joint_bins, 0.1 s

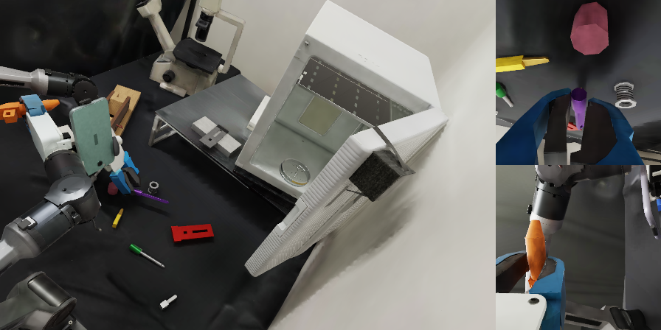R joints 4 42 -42 72 63 141, 182 8 326, 45 85 -26, 2 -30 -95, 21. L joints -33 119 -102 -29 61 1, 363 -153 55, 10 -54 -83, 94 34 -10, 14. Camera -174 -509 867, 74 13 -66, 47 -80 37

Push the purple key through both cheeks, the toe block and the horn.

128 128 128 128 128 128 5 130 125 130 127 127 131 0
